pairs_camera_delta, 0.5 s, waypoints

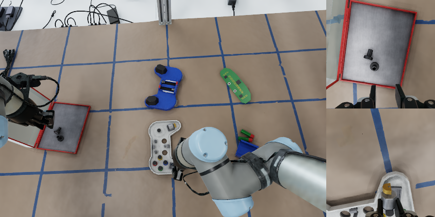R 41 182 765, -19 34 92, -21 90 -38, 19. L -386 55 738, 6 42 91, 100 -6 -4, 30. Camera 823, -6 -41 -91

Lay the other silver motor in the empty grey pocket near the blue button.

R: position x=-13 y=+9 z=-1 rotation rx=-0.9 ry=+0.4 rz=+2.1 grip=-19 | L: position x=+0 y=+0 z=+0
